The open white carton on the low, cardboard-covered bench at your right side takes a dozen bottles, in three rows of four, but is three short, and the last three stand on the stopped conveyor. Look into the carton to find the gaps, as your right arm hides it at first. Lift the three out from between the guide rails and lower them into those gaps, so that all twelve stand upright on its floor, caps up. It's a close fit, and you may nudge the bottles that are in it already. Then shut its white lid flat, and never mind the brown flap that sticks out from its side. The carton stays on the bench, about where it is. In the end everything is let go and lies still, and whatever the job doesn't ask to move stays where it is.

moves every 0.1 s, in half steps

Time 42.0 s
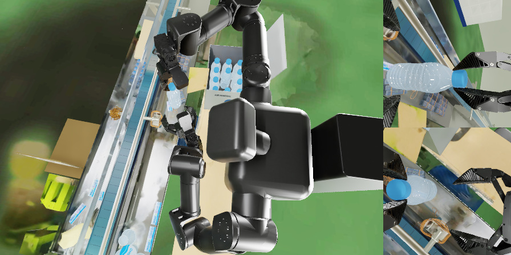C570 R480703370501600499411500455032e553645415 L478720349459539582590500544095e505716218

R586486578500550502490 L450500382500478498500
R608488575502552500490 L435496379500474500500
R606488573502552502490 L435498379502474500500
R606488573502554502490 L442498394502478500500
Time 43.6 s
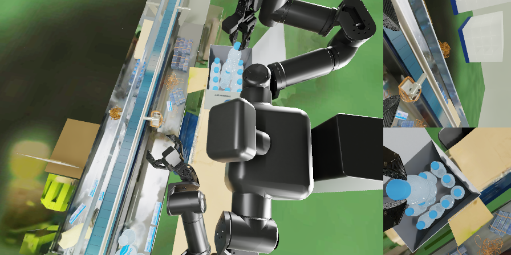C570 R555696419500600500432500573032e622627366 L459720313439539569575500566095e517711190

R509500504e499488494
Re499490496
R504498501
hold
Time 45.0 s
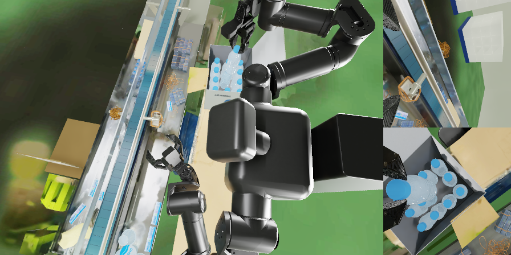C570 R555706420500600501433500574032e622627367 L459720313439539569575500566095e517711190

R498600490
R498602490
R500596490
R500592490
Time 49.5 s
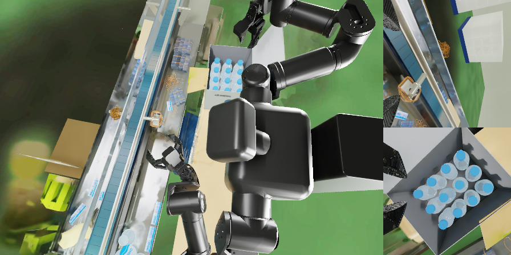C570 R571707437501600509430494572039e622626364 L459720313439539569575500566095e517711190

R562392570512502499500
R555402564512502499500
R539430547508500498500
R526452533506500499500
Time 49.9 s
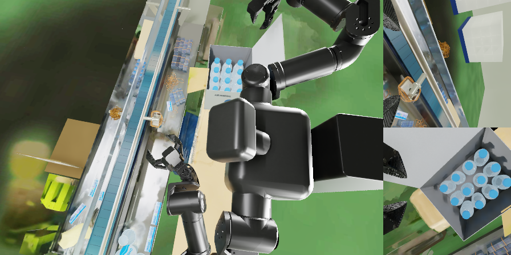C570 R580690448501599516430490571039e622623363 L459720313439539569575500566095e517711190

R509478514
R503492505
hold
hold
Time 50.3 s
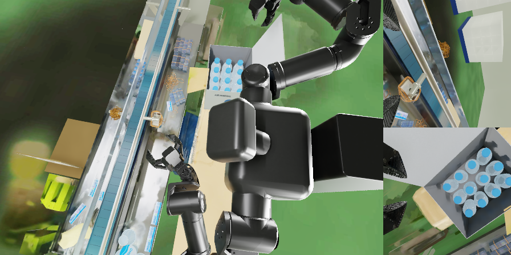C570 R581688450501599517430489571039e622623363 L459720313439539569575500566095e517711190

R518494498500500500540
R534490497500500500540
R568484493504502499540
R592480490504502499528
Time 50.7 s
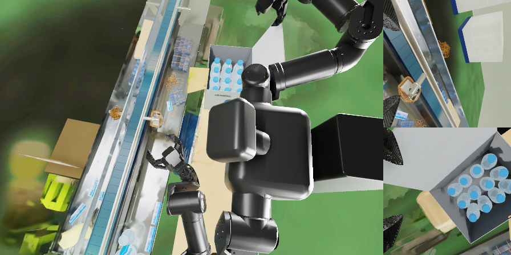C570 R590686448502598518429489569082e623624360 L459720313439539569575500566095e517711190

R604488490504504501516
R602500490504504501508
R556534494
R510560500
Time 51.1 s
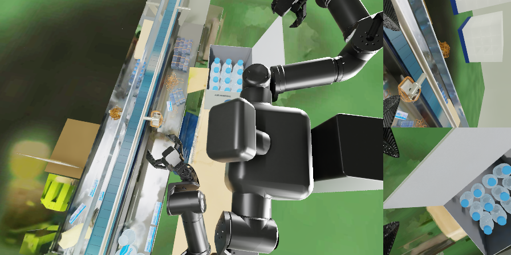C570 R606689447503598520430487571094e626628354 L459720313439539569575500566095e517711190

R475564499
R465556499e507536505
R439528503500496502500e501522516
R415504504500494502500
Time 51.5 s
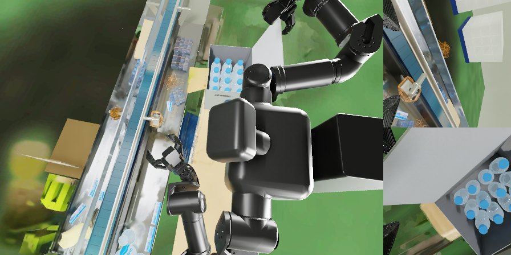C570 R597697448502598520430487570094e626633356 L459720313439539569575500566095e517711190

R389492508500490498500
R373492509500488498500
R363502509500484502500
R362512507501486506500
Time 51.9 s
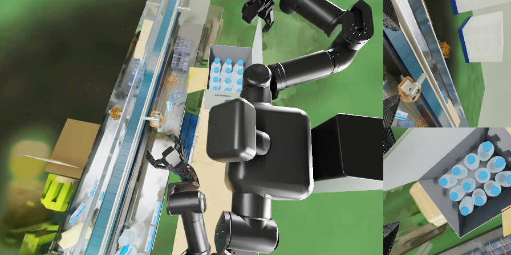C570 R572697450500598521426486565094e623631367 L459720313439539569575500566095e517711190

R364528507497486515500
R366540504494484520500
R377560506492486520500
R382572503492486520500
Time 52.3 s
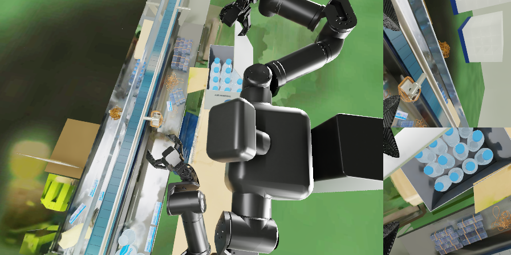C570 R546706451485597517422478558094e617636380 L459720313439539569575500566095e517711190

R398590502492486522500
R410602501491484523500
R432614496490486519500
R442620498491488516500
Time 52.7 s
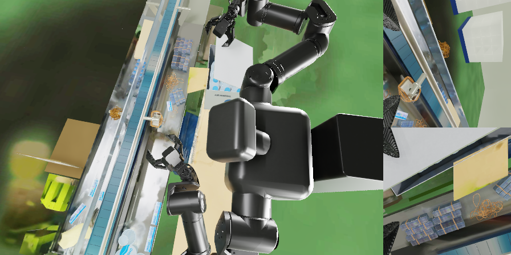C570 R529727452469595509420469551094e611645390 L459720313439539569575500566095e517711190

R462618496490492510500
R477610497491496504500
R487580499494498499500
R491554498
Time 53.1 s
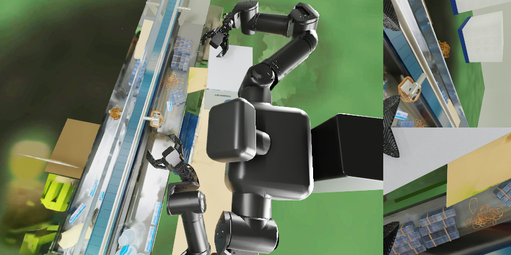C570 R524746451466594504419469550094e605651396 L459720313439539569575500566095e517711190

R494524499
R500508498
R502504498
R502504498
R502506498
R502506498
R502506498
R503504497
R503490497
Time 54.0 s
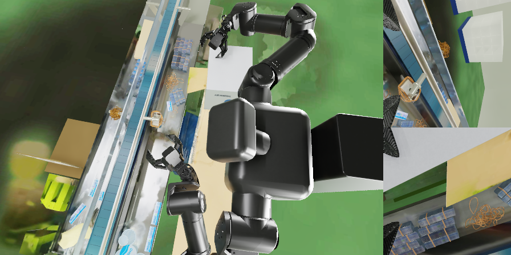C570 R524748451466594503419469550095e604652396 L459720313439539569575500566095e517711190

R503474497
R500444502
R501424504
R501434504
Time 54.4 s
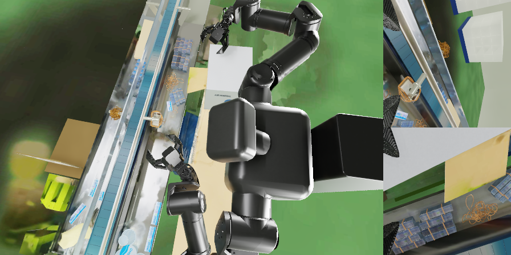C570 R524737451466594503419470550095e606650395 L459720313439539569575500566095e517711190

R501452504
R502478502
R500492502
hold
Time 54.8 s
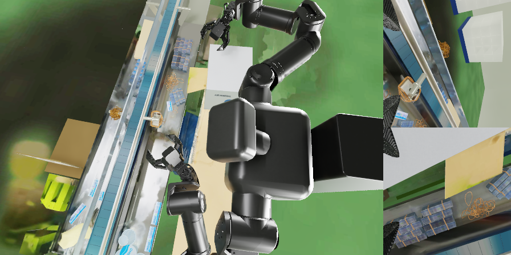C570 R524732451466594503419469550095e607648394 L459720313439539569575500566095e517711190

hold
hold
hold
hold
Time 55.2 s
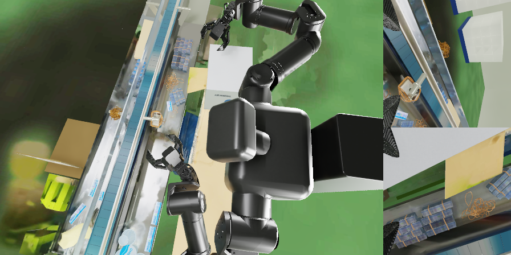C570 R524732451466594503419469550095e607648394 L459720313439539569575500566095e517711190

hold
hold
hold
hold
